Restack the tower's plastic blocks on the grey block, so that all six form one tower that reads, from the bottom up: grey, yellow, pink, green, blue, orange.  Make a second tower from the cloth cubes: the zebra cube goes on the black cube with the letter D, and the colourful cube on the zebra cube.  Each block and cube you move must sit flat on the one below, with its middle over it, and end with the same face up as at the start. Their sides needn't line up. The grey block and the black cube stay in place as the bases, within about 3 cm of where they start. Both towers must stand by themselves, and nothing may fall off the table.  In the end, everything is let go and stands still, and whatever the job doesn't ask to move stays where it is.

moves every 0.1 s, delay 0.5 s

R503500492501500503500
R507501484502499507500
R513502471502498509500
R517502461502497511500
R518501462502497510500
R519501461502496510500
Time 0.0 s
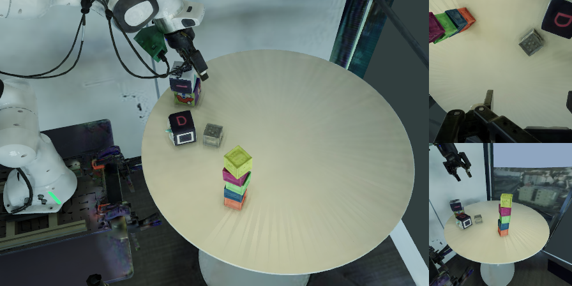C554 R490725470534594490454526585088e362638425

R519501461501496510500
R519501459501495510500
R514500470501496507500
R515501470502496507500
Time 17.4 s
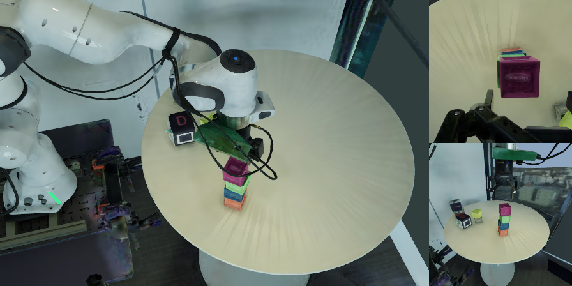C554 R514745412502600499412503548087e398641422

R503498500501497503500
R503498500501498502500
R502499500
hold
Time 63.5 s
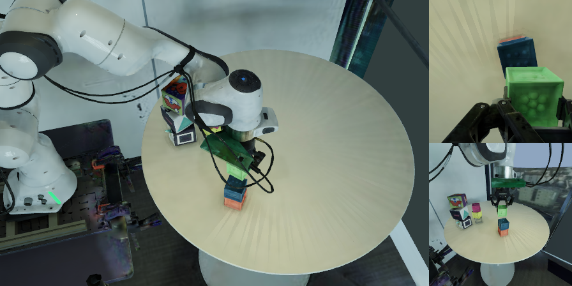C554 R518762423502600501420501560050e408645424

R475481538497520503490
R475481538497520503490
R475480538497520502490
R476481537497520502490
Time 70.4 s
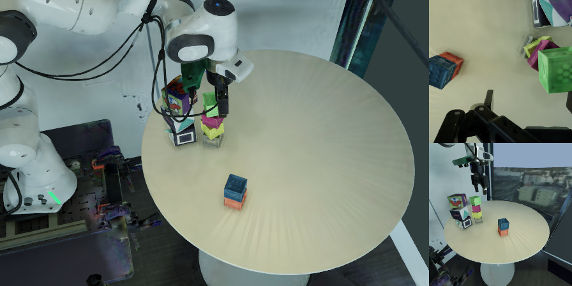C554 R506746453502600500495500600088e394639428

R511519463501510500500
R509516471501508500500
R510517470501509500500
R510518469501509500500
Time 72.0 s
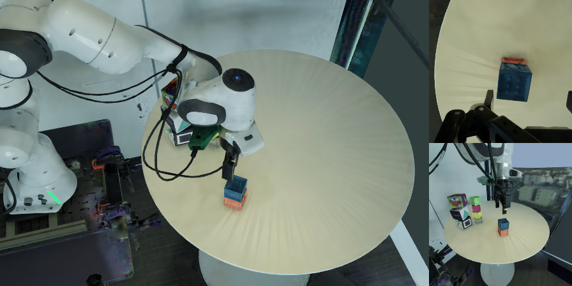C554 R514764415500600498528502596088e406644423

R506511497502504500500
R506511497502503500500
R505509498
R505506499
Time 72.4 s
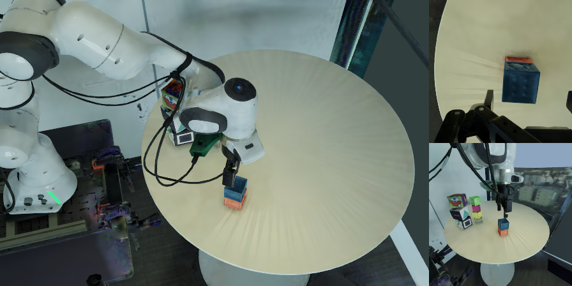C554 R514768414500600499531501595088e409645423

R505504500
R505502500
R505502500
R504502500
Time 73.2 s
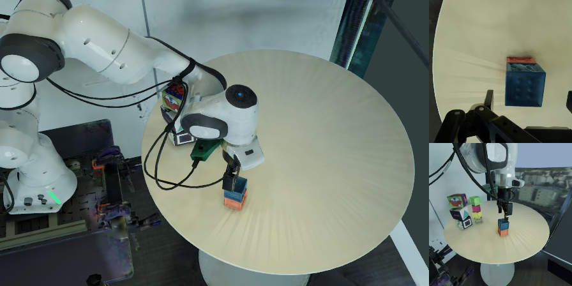C554 R515771413500600499534501594088e411646423

hold
hold
hold
hold
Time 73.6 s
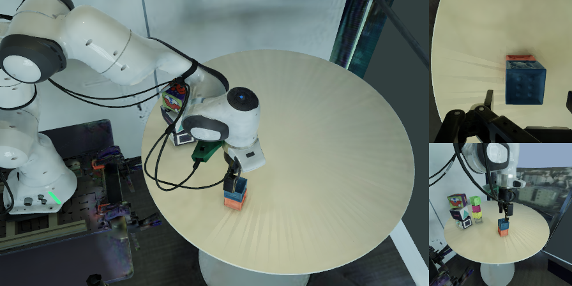C554 R516772412500600500536500593088e412647423

hold
hold
hold
R500508499
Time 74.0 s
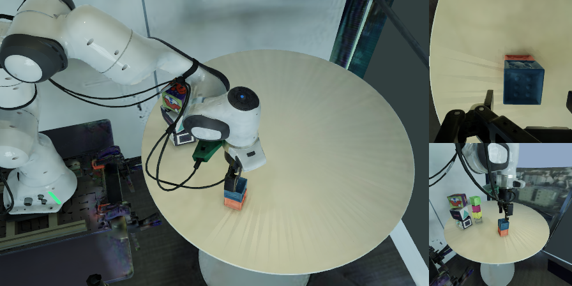C554 R516772413500600500535500594088e413647423

R502517497500501500500
R502528497
R502535497
R501536498
R500532498
R500523499
R500516499
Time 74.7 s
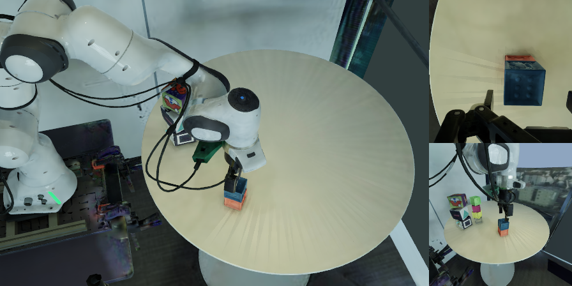C554 R516774412500600501535500594088e414648423

R500509500500500499460
R500505500500500499460
R500503500500500499460
R499502500500500499460
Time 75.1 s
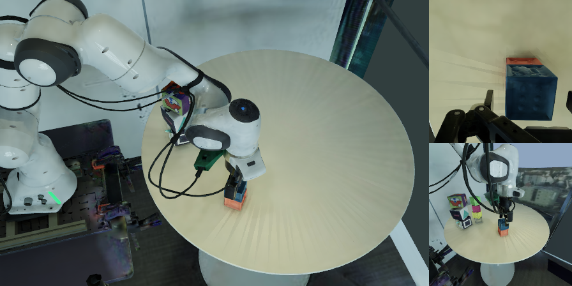C554 R517783412499600500535500594088e419650424

R499502500500500499460
R499503501500500500460
R498503501500500500460
R498503501500500500460
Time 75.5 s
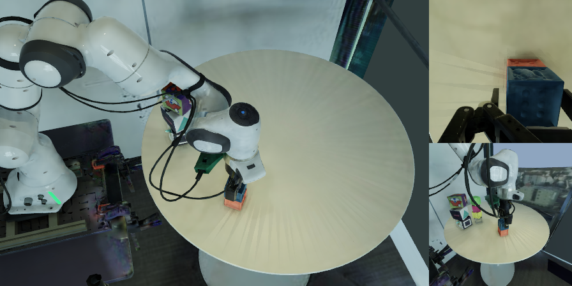C554 R517785412499600500535500594066e420651424

R498503501500500500460
R498503501
R498503501
R498503501
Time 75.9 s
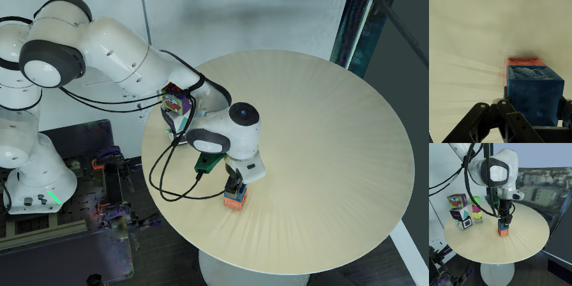C554 R517785412500600500535500594049e420651424

R498503501
R498494501
R498485501
R498467503
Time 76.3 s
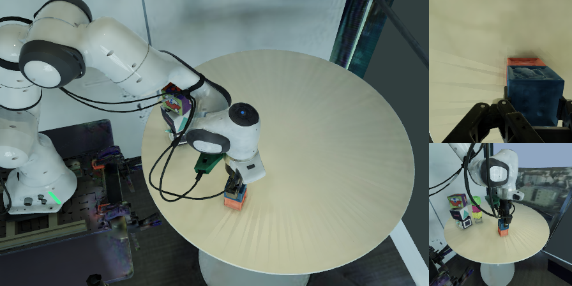C554 R517785412500600500536500593049e420651424

R497449505
R493433511
R489424517
R485425528
R482430536499502502490
R479439546498502502490
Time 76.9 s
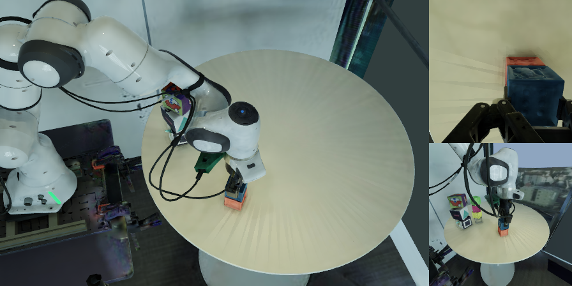C554 R518782412501600500535499594049e417650424

R476446553498502503490
R475456551498502503490
R475463545498502503490
R476467539498503503490
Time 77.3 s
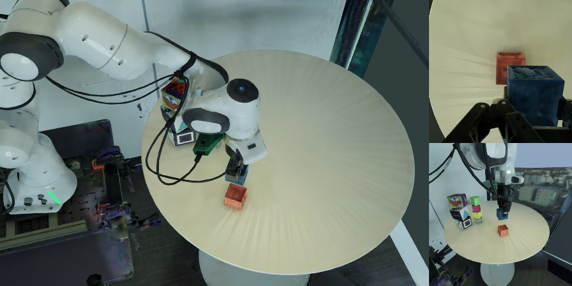C554 R517763419502600502534498594049e408645424

R480476522497503503490
R481475522497503502490
R481474524497503502490
R479471531497503502490
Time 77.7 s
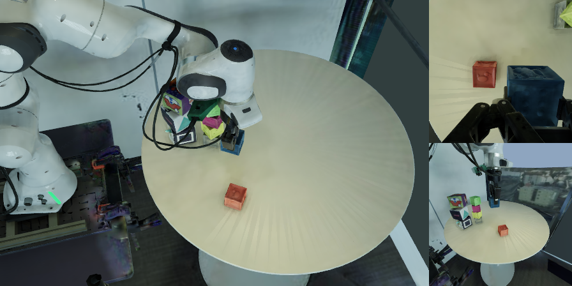C554 R513751436502600502533497594049e400641426

R481474523497502502490
R482473525497502502490
R482472527497502502490
R482471530497503502490
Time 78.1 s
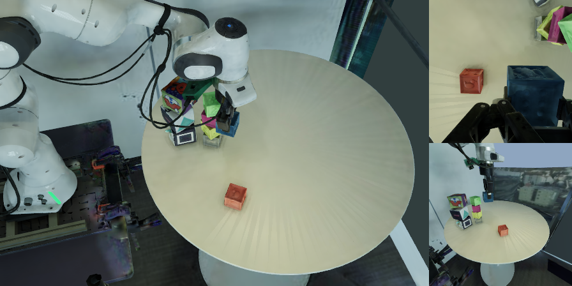C554 R510746446502600502534497594049e396640427

R485474523497503502490
R486479522497503502490
R487483519497503502490
R488486518497503502490
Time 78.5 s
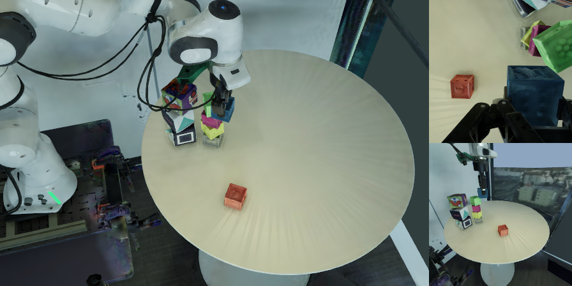C554 R506741456502600502533497594049e393639428

R489487516497503502490
R491487510497503502490
R493491505497503502490
R494495501497502502490
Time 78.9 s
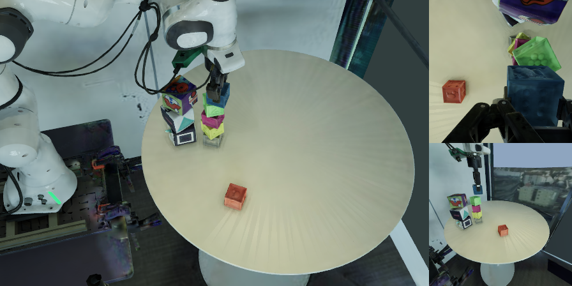C554 R503738465502600502533497594049e391639429

R495498500497502502490
R495500500497502502490
R495502500497503502490
R495504501497503502490
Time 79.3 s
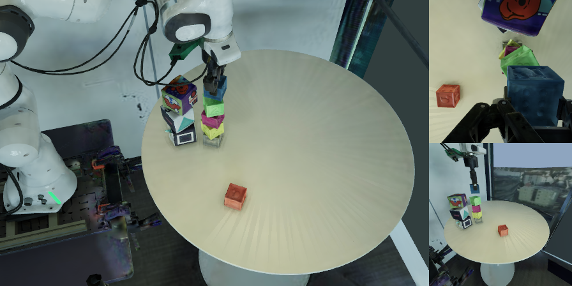C554 R502737470502600502534497594049e391639429

R496503501498503502490
R497500500498502501490
R498498499498502501490
R498496499498502500490
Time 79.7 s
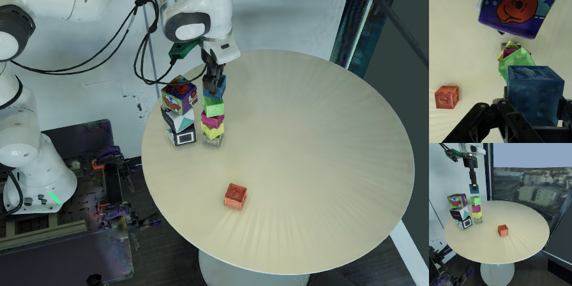C554 R501739471501600502533498594049e391639430

R498495499498502500490
R499495499498502500490
R499495499
R499495498
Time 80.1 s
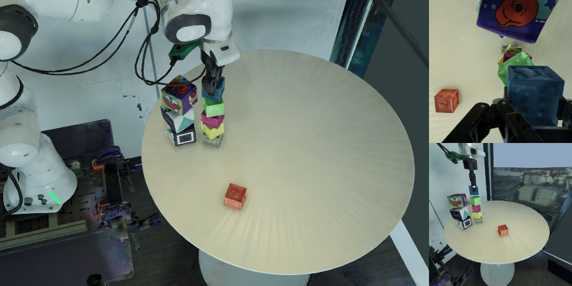C554 R500740472500600502534499594049e392639430

R499495498
R499495497
R499496497
R499497498
R499498499
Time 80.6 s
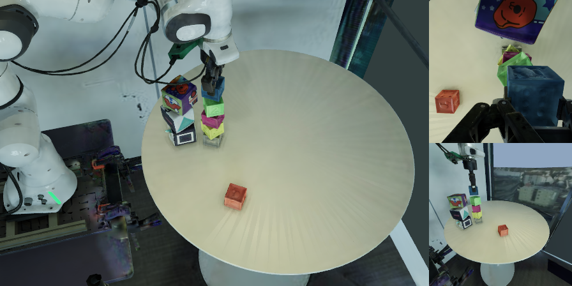C554 R500740472500600501535499594049e392639430

hold
hold
hold
hold
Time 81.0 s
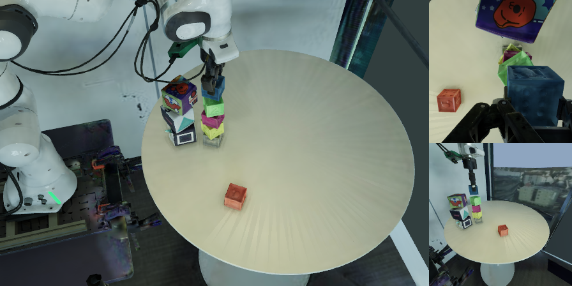C554 R500739471500600500535500594049e392639430

hold
R503506500
R505512500
R505516500
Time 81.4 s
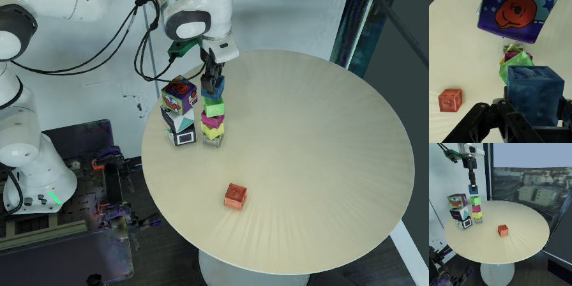C554 R500739471500600500535500594049e392639430

R505520500
R505519501
R506517501
R506514502
R506511502
R506509502501500497538
R505508502501500497538
R505508501501500497538
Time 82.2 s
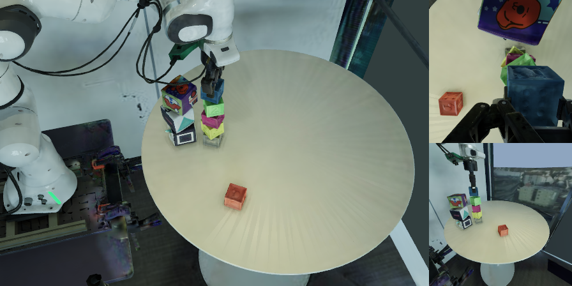C554 R500743471497600499535502593049e393640431

R504507501501500498531
R502505500501500499522
R501503500500500500513
hold
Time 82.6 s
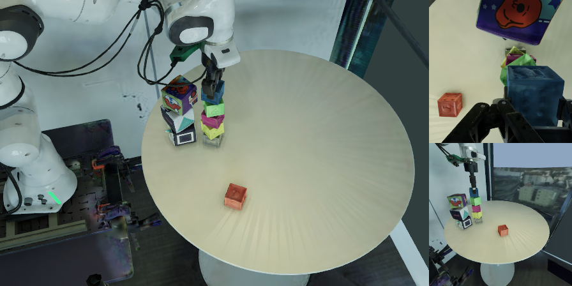C554 R500744471498600499535501593057e394640431

hold
hold
hold
hold
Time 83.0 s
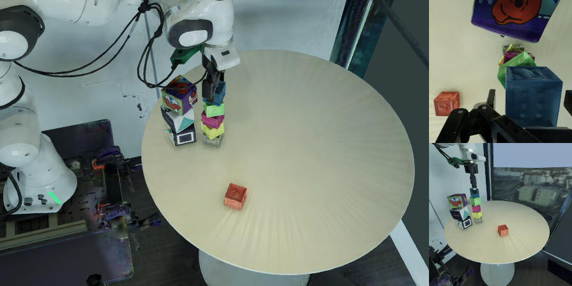C554 R501746471500600500535500594088e394640431

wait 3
R498488499
R496477498
R496460496
R495447493
R497448484
R499455476
R502477465
R505495457
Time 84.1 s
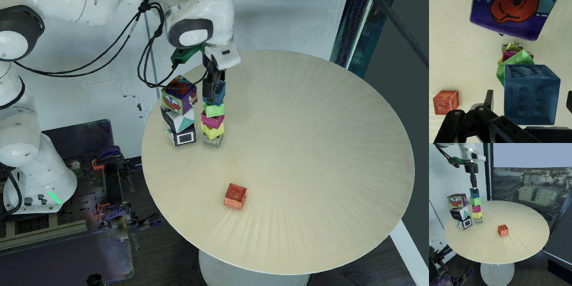C554 R502743472501600500536500593088e393640431

R503505464
R502514465
R502521466
R504526465
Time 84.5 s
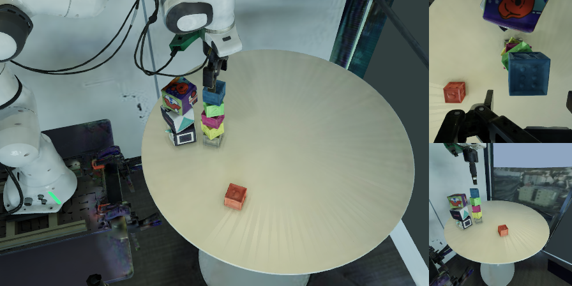C554 R503729467502600500537499593088e390639429

R505522473
R507523472
R508524471
R509526467501498499500
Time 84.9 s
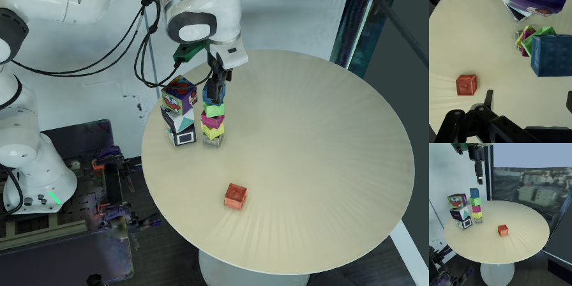C554 R505731455500600500537500593088e391639427

R507522473
R507523471
R508524471
R509526467
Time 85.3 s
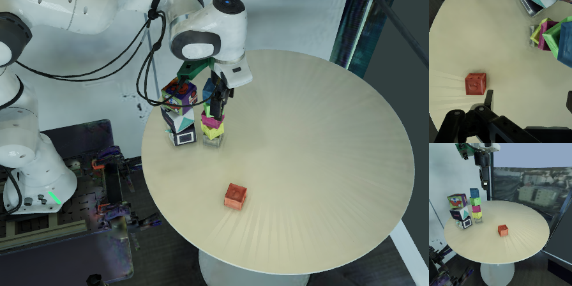C554 R508738446499600499537501593088e393639426

R507521474
R507524473
R508526473
R509529470
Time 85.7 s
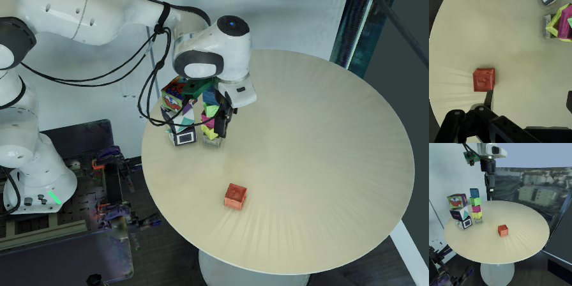C554 R510745436500600499537501593088e397640426

R509535470
R509539472502500500500
R509542476
R508546482
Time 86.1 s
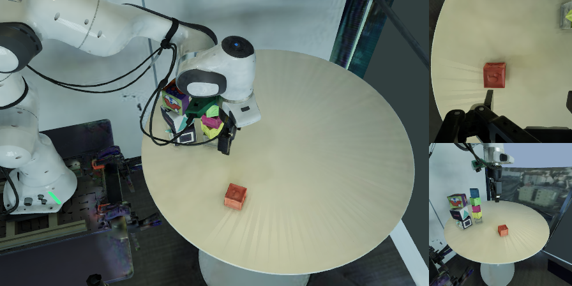C554 R513751427500600499537501593088e401642425

R506545487
R505542492
R503535495
R502528498
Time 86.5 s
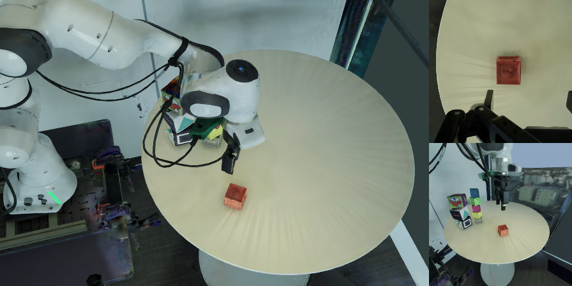C554 R515762416499600498538502593088e407644424

R501522500
R501518502
R500515502
R500513503
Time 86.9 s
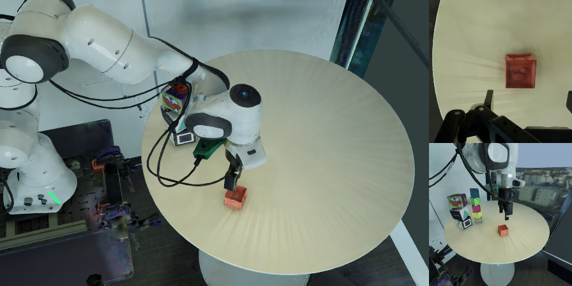C554 R517774412499600498538502593088e414648423

R500512503
R499511503
R499511502
R499510502
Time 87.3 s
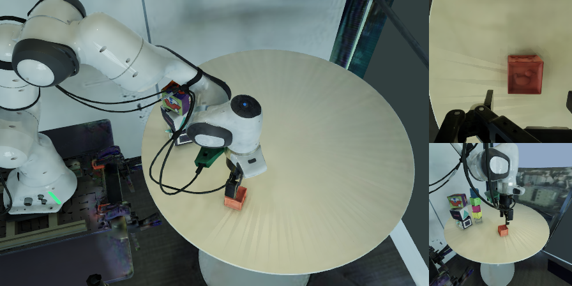C554 R517780411499600498538502593088e418650423

R499507503
R499505503
R499502504
R499501504
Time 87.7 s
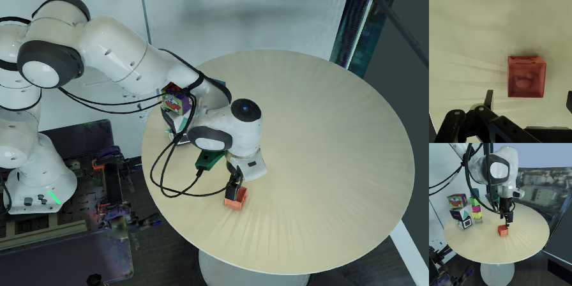C554 R517783411499600498538502593088e420651423

R499501504
R499501504
R499501503
R498501502
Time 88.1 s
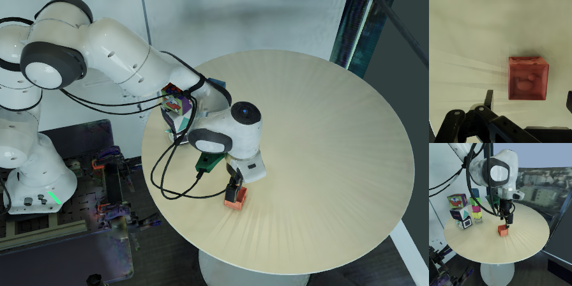C554 R517785411499600498538502593088e420652423

R498500501
hold
hold
R500498501
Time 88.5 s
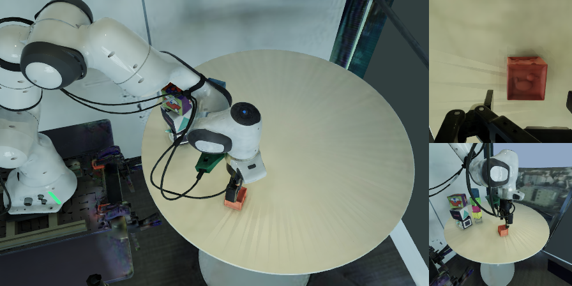C554 R517785411499600500537501593088e421652423

R500498501
hold
hold
hold
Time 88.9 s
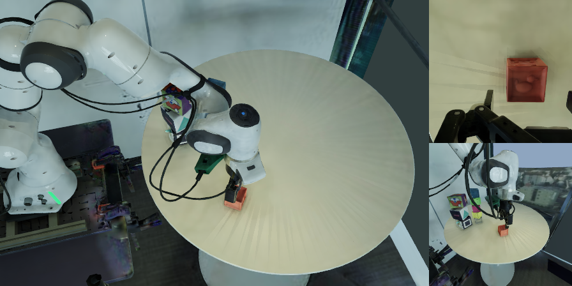C554 R517786412499600500537500593088e420652423

hold
hold
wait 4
R498510501500499500500
R498519501
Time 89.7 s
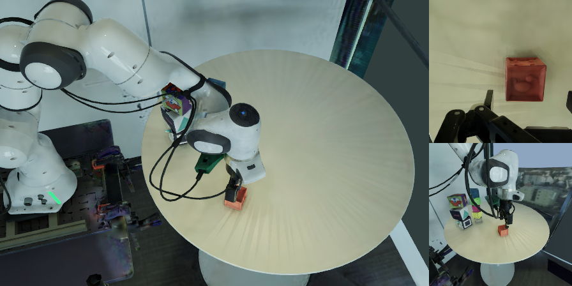C554 R517785412500600500537500593088e420652423

R499528501
R501536500
R503537499
R505535499
R506527499
R506520499
R507513499500498500460
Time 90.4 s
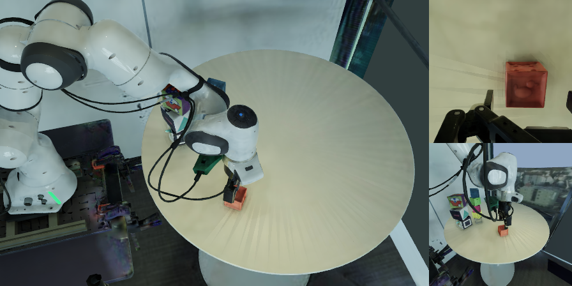C554 R516789412500600500537500593088e422653423

R507509499500498500460
R508506499500499499460
R508506499500499499460
R508506499500499499460
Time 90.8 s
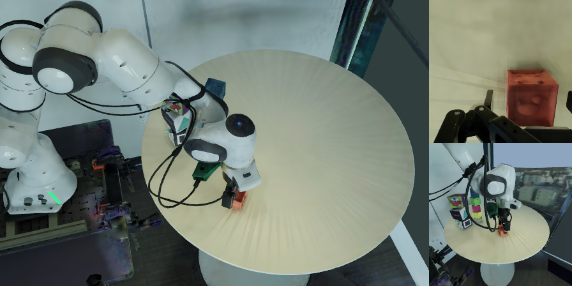C554 R515797412499600500537500593088e425655423

R507506499500499500460
R506506499499500500460
R506507499499500500460
R506507499499500500460
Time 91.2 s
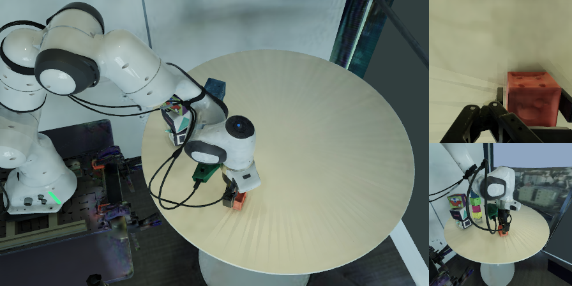C554 R515798412500600500536500593056e426656423

R506507499
R506507499
R506507499
R506507499
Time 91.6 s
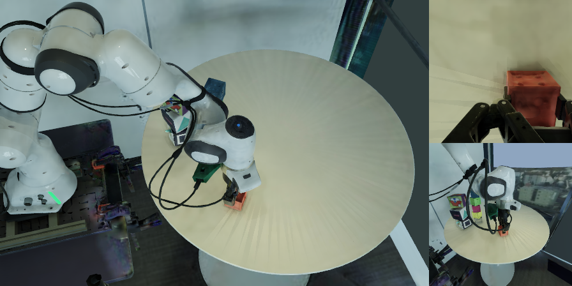C554 R515798412500600500536500593050e426656423

R506497499
R506488499
R505467499
R502448499
R497429499
R493415498
R490408497
R487408497498501503490
R485413502498501503490
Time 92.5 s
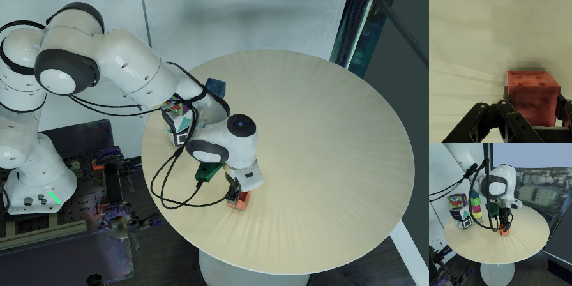C554 R519794413502600501536499593050e424654423

R483419507498502503490
R481428518497502503490
R479434527497502503490
R476443539497502503490
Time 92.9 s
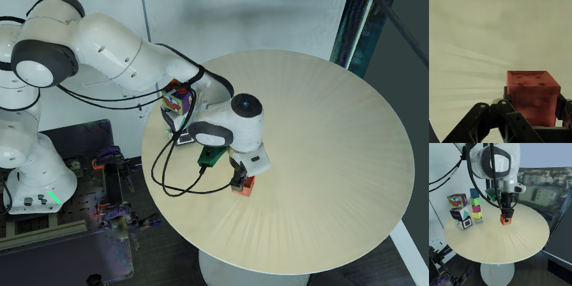C554 R520770413502600502534497594050e414648422

R474450547497503503490
R474460547497503503490
R474467543496503503490
R476472538496503502490
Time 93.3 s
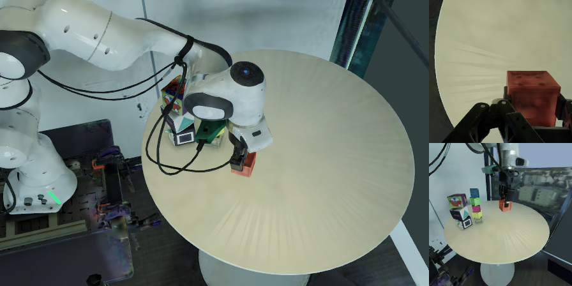C554 R518748418502600503533497594050e403643423

R480479524496503502490
R480479523497503502490
R479478525497503502490
R478476530497503502490
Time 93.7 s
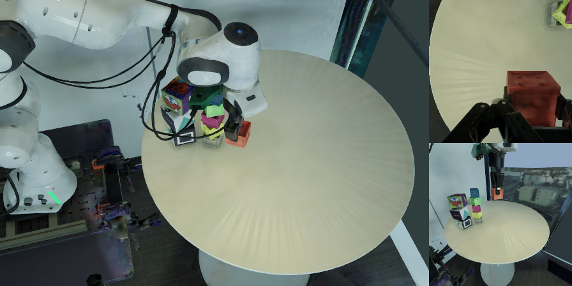C554 R514736434502600503533496594050e396640424

R481478525497503502490
R480478527497503502490
R480477528497504502490
R479476532497504502490
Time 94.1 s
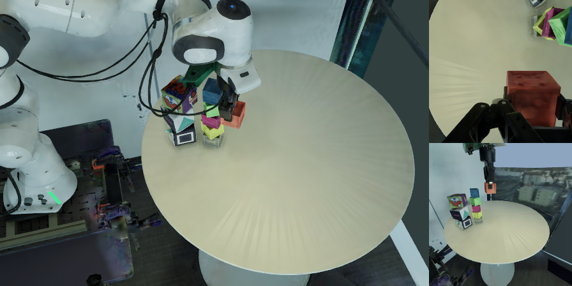C554 R511731444502600503533497594050e393639426

R482480525497504502490
R482484524497503502490
R483489521497503502490
R483491520497503502490
